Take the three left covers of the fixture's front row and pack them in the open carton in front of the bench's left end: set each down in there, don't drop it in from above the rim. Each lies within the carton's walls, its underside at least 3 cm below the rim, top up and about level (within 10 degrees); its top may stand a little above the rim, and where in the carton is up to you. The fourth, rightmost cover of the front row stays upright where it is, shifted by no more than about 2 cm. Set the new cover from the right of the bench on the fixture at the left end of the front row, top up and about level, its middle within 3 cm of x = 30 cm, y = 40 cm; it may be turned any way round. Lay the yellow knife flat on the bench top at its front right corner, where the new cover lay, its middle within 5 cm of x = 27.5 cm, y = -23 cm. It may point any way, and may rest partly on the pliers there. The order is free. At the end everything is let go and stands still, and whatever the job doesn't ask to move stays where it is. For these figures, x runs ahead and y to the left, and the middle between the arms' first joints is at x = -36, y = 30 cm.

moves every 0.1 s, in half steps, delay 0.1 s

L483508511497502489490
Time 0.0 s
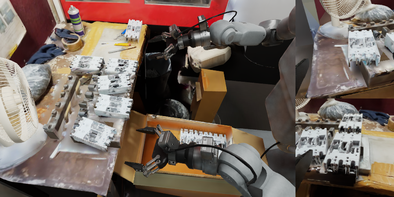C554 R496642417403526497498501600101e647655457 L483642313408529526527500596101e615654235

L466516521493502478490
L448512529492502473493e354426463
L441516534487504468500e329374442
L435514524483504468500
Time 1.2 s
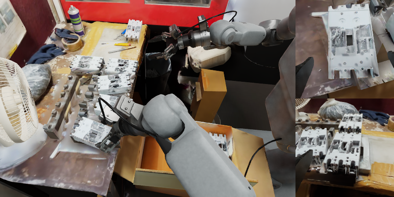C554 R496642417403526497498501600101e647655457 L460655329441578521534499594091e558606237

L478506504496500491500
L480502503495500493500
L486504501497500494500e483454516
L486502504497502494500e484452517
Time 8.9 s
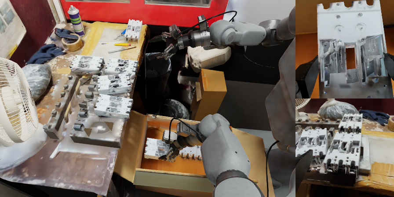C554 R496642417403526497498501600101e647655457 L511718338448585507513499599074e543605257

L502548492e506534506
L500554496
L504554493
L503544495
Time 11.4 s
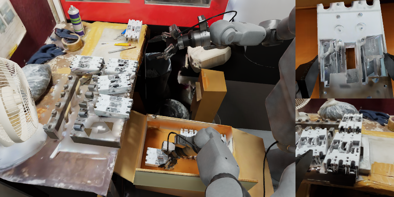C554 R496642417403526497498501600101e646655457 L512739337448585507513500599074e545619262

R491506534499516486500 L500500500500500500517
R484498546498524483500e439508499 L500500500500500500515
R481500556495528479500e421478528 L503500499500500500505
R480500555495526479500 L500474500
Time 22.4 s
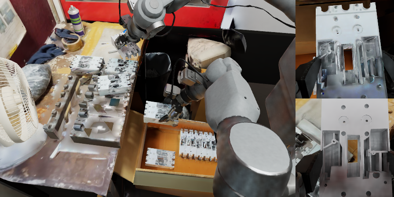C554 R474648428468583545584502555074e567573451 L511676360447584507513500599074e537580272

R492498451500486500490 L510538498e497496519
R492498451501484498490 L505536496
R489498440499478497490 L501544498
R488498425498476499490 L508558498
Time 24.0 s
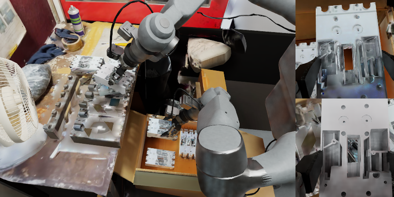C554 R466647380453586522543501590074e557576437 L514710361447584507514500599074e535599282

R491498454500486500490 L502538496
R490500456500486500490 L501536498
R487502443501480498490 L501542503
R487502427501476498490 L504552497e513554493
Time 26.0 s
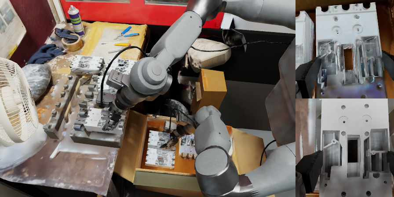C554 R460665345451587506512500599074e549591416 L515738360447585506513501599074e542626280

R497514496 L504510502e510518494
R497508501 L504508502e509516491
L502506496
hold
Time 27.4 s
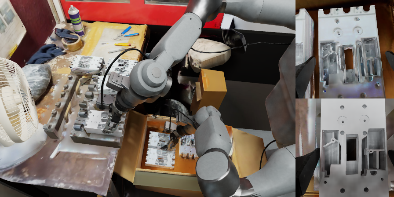C554 R460663344451587507512499599087e549590417 L515737360448585506513501599087e543626279

R504416556 L491414509
R501450575499498502500 L490420515502498501500
R503482567 L489432517
R506502569 L491442516
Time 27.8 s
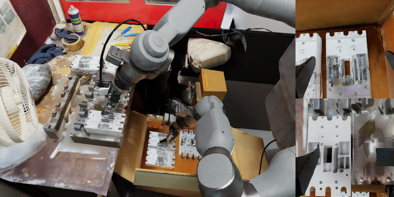C554 R460651356451587506511500599087e552584426 L513722361448585505511501599087e541621276

R504502543 L493460512502500501500
R503502545501498503500 L494460511500498500500
R505502555 L494454511
R502504576 L489438521502498501500
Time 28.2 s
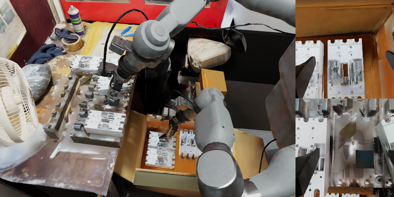C554 R461651367450586505510500599087e556584435 L512713363448585504510501599087e540617276

R502504542 L493460512
R502504542500498500500 L495462513e487464511
R504504556 L494454511500498500500e485454515
R502504581502498501500e535490553 L486438517
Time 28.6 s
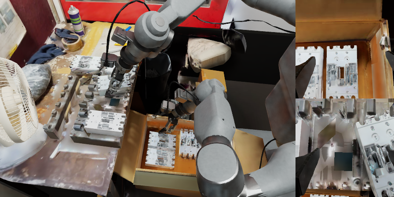C554 R461652378449586505509500600087e560585444 L510704365448585504508501600087e538612278

R503502545e522486530 L492460511
R503500545 L492460511500498500500
R504502556 L493452512e489450517
R500502580 L487438520e488438518
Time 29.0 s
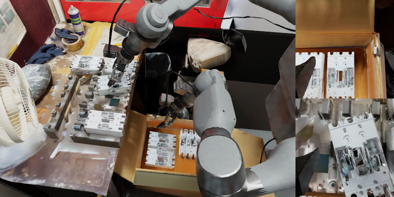C554 R461653390449586504508500600087e565583451 L509695367448585503506501600087e536605279

R501500544 L487458511
R501500544499498502500 L493462510500498500500
R501502557e532482533 L493454512e494452515
R502504581e537480536 L484438521502498501500e495436518
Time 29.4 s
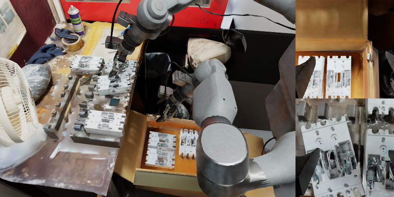C554 R461654403448586503507501600087e571583458 L507685370449586502505501600087e534596282

R500500550 L483458511
R501500548502498501500 L484464509
R503502558 L484456512500498500500e500458513
R502502581e535482528 L476442519e499450518
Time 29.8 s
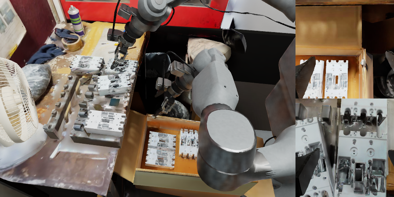C554 R461654412448585503506500600087e576581463 L505678372448586502504501600087e534589284

R500500547e522472514 L481460515501498503500
R499498552502500501500 L479466514
R501500562 L475462516500496500500
R501504582499500502500 L464450521
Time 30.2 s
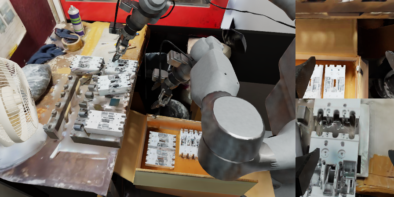C554 R461655424448585503505499600087e581579467 L501670375448585501503501600087e534582287

R500500550e519476510 L476468515
R503506549e515470506 L472472514
R501502562 L465472518500498500500
R501506582 L454464523502496501500
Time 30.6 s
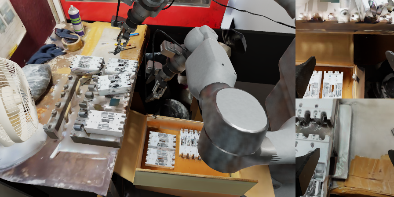C554 R461655435447585502504500600087e586576470 L495663378447585500501501600087e534580289

R499504552502500501500 L471476516
R499510549 L467484514
R499518556e509480500 L460486519500498500500
R500524580e510482503 L449482523
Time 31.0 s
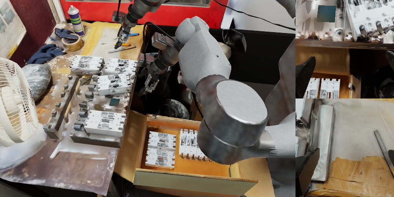C554 R461658446447585501503500600087e589576471 L488659381447585500500500600087e534579292

R499512556 L466486516
R498518546500500500500 L469492511501498498500e498516512
R496530550 L465498515e497522519
R500540568e496492495 L461500518501496498500
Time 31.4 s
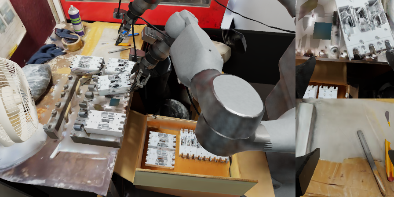C554 R460662457446584501502500600087e590574471 L480657384447585499499501600087e534580296

R499542561e490488490 L462502516
R497534553 L465502515
R499530540502500501500 L470502509
R499528531 L475502509e500520513
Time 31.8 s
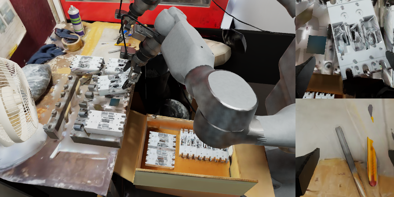C554 R460670468446584501502500600087e588574470 L472657387447585498497500600087e534582301

R500524525e486490488 L479504509e499522511
R499518522e484484487 L487508507
R499512518 L488504505
R499506511 L493502505
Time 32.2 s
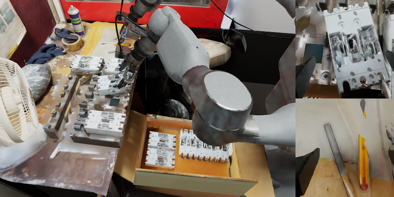C554 R460674472446584501502500600087e586574469 L469657388447585498497500600087e534584302

R499508506 L493502505
R498508508e488490489 L493502505
R499510511e486488488 L491502504
R499508515 L490502506
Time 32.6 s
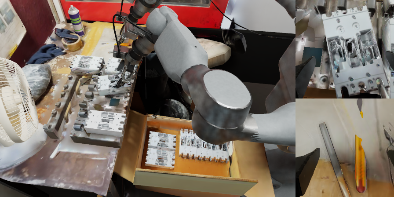C554 R459676474446584501502500600087e584574468 L467657389447585498497500600087e534585304

R499508511 L491502504
R500506504 L496502503
Le501510503
Le499510502
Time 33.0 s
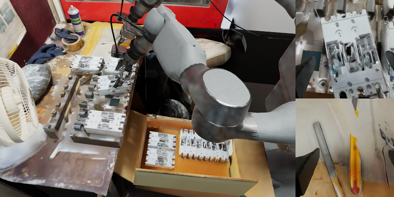C554 R459677475446584502502500600087e583573467 L465657390447585498497500600087e534585304

L501504503
hold
hold
hold
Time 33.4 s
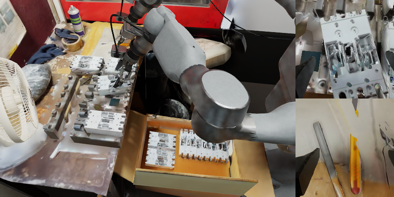C554 R459677475446584502502500600087e583574467 L465657390447585498497500600087e534586305

hold
R499504502500500500460 L499506502504494500500
R497508505500500500460 L495510502510488503500
R497510505500500500460 L493514501511488501500
R497506505500500500473 L496510498509492500500
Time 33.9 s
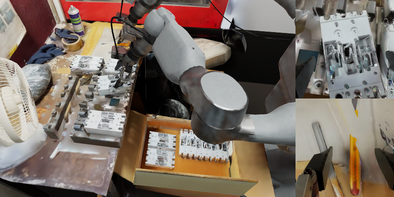C554 R459678476446584501502500600051e583574467 L465659390447585499492496600087e534587304

R497508501500500500485e488492489 L495510497504496500500
R497508501500500500494e487490486 L495512497
R501510503 L495514497
R499508506 L495516497
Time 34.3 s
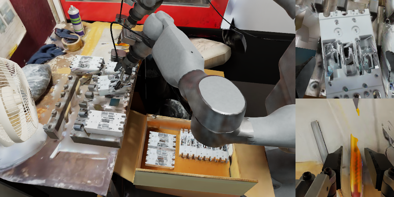C554 R458680476446584501502500600031e581574465 L464661390447585501490493599087e534589304

R499510502 L495516497
R498512499 L496516498
R497512501 L496514498
R498510499e488496489 L496516498
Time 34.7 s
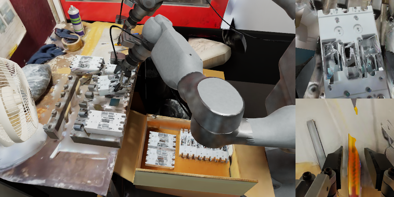C554 R458682476446584501502499600031e580574464 L463664390447585501490493599087e534591304

R497510501e488494489 L495516497
R498508504 L495514497
R500508504 L496508498
R502510501
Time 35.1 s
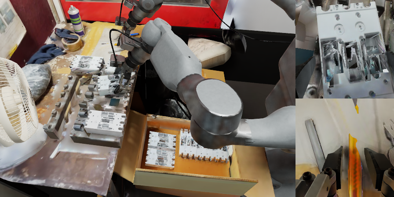C554 R457684476446584501502499600031e578575463 L463667390447585500490493599087e534592304

R503510499
R500510500
R500512500
R503514499
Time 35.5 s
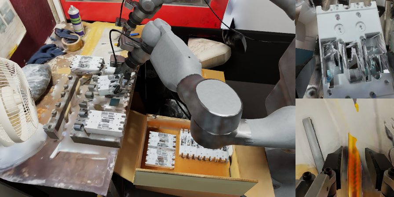C554 R457685476446584501502499600031e577575462 L463667390447585500490493599087e534592304

R505518498e491498491
R500500500500500500500
R500500500500500500500
hold
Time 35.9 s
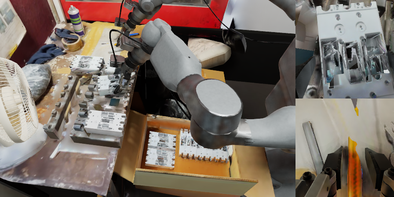C554 R456685476445583501502500600030e576575461 L463667390447585500490493599087e534592304

hold
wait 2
R503502499500500500469 L500500500500500500460
R502502501500500500469 L500500500500500500460
R502502501500500500481 L500498500500500500460
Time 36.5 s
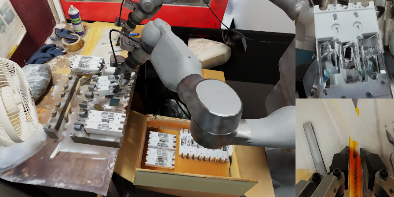C554 R456685476444583501502500600017e576575461 L463667390447585500490493599077e534592304

R502500501500500500486 L500498500500500500460
R502500501500500500486 L500498500500500500460
R500500500500500500486 L500498500500500500460
R501478507500510500490 L512476495
R501456514498522499490 L525454491500502500490
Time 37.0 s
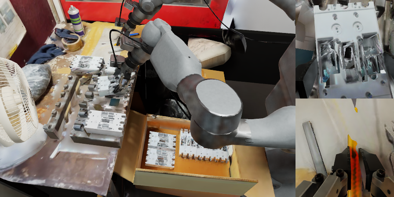C554 R456685477445583502504500600015e577574462 L463667389447585500490493599077e534592303

R502448510497526501490 L540454481502506501490
R503454506498524504490 L553472469502510501490
R507468504496520503490 L555488466500510500490
R510480503496522503490e507478499 L556492467500510500490
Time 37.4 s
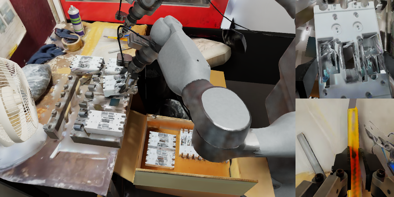C554 R458677481446584511522501598015e580570463 L471660384447585502493493600077e533588294

R513486505497526501490e507482499 L558494463500512500490
R518492505500522500490 L554496463500510500490
R514492503499522502490 L556498464500510500490
R517494502497524501490 L559498461500512500490
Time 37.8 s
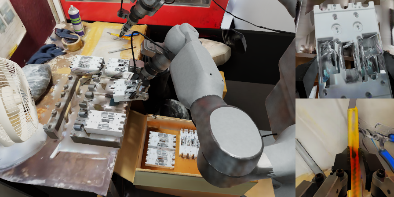C554 R462676483449584520539502592015e582568464 L482660377448585506500493600077e534587283

R513492500496522503490 L553498460499510502490
R514492503498522504490e520518522 L552504462501510503490e514476449
R518494505499524502490e521526525 L558512461502510501490e517476448
R515496497496522503490 L554514459500510500490
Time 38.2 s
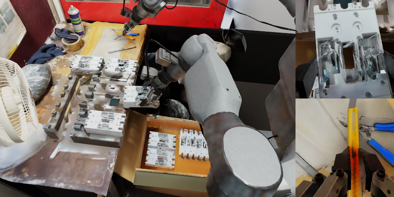C554 R466675485452583528555503583015e584569466 L493661369448585510507493600077e537585272

R514496496496522503490 L551524464500510500490
R516496504498526504490 L548532465500510500490
R515496506499524502490e513534518 L547538466498508499490e513494466
R517498502497522501490e515544522 L539546469498506499490e511496476
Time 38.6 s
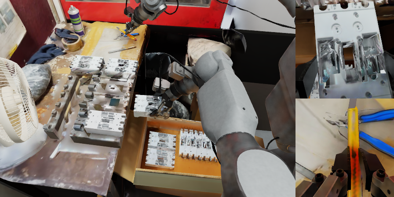C554 R470675487457583536569505572015e586571468 L503666361448585513513493599077e540585263

R516498500495524504490 L531554471500506500490
R514496499496522503490 L529556472501504498490
R517496502499522502490e502530508 L527562476499504497490
R517494507499526502490e504538509 L519566481
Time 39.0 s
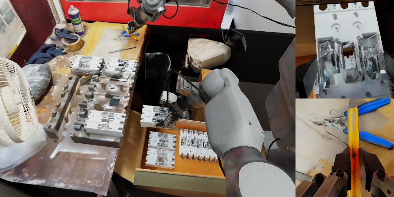C554 R475674489463583542580506559015e587577470 L508677356449585515516493598077e541587258

R516500500496524503490 L518568483500502500490
R512498502498524504490 L516568483
R518496505498524504490e499530502 L516572483499502497490
R516496504499522502490e502536505 L511568483
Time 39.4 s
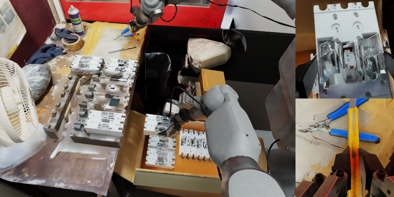C554 R479674490470583547590508543015e587582471 L511690353449584516518493598077e542593257

R516500504498524504490 L508568486
R516498504498526504490 L507570488500502500490
R516496504499524502490 L508568489e506546497
R514496508499524502490e493526496 L507570490e508550498
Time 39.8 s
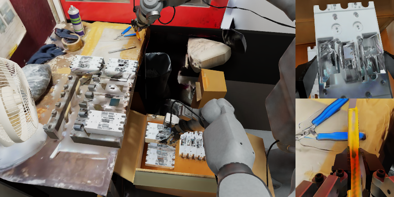C554 R484674492478583551596509526015e587586471 L513703351449584516520493598077e542600258

R519500508498528504490e493532496 L506572492
R513504505498522504490 L505552496
R508510506499516502490 L502546496
R507516508501518503490 L499544502
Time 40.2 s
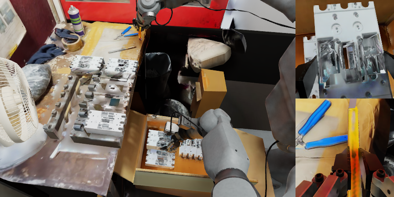C554 R488675493485583554599511510015e585590471 L514715349449585516520493598077e543608258

R509516509500514500490 L501538498
R505520507500510500490e492524494 L500530500
R502522508499510502490e494528494 L499524502e507524499
R503524504499510502490 L502524501e508524498
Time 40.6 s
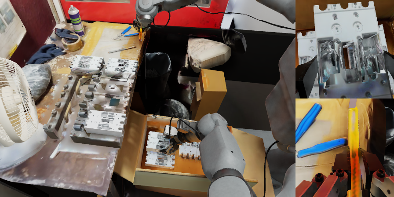C554 R490679495490583556599512501015e583593469 L514722349449585516520493598077e544612260

R501514503500508500490 L500518500
R499512502 L497512501
R498512504499504502490 L498510504
R500512504499506502490 L501512503
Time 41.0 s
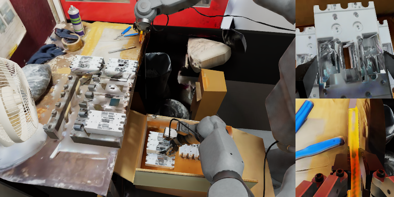C554 R490682496492583556599511497015e582596468 L514726349449585516519493598077e544616260

R498512504 L501512503
R497510501500504500490e497520496 L501510503
R497504501e499518497 L499506502
R497502496
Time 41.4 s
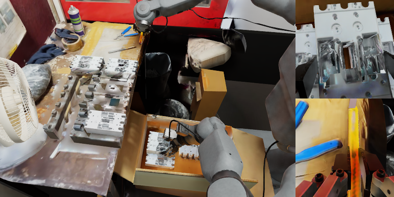C554 R491685497494583556599511494015e581598467 L514728349449585516520493598077e545617261

hold
hold
hold
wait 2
R498498499501500503514 L499498502500500500514
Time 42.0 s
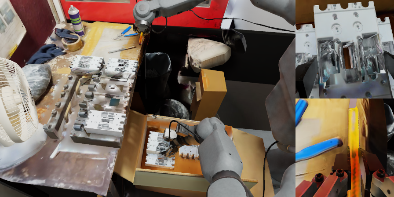C554 R490685497494583556599512493015e581599467 L514728349449585516520493598077e545617261

R500498500501500503511 L499498502500500500512
R500500500500500500509 L500498500500500500510
hold
R498474499 L500474500
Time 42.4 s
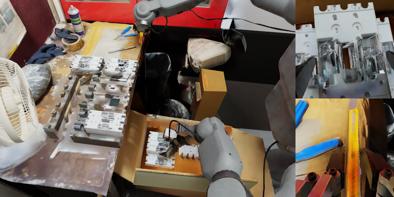C554 R490685497494583556599512493024e582599468 L514728349449585516520493598088e545616261

R499450497 L500450500
R498430492 L504432502
R500426487 L507428499
R498434478 L511434501e507478474
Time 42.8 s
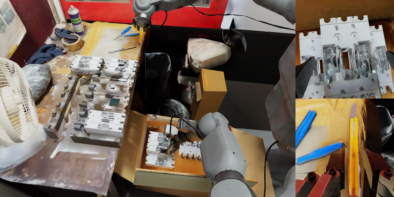C554 R491675496494583556599512493025e582595468 L514719349449585516519493598088e544612258

R499444477 L511442501e509486475
R501456478 L513454500
R499462481 L512460499
R501468485 L510466498
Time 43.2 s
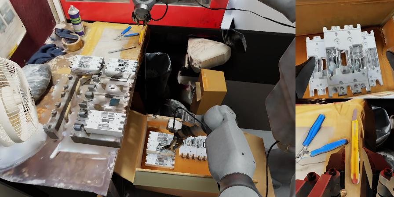C554 R490664491494583556599512493025e582589468 L516708349449585516520493598088e545608255

R500472487 L507470499
R501484494 L504482500
R501494498 L501494498
hold
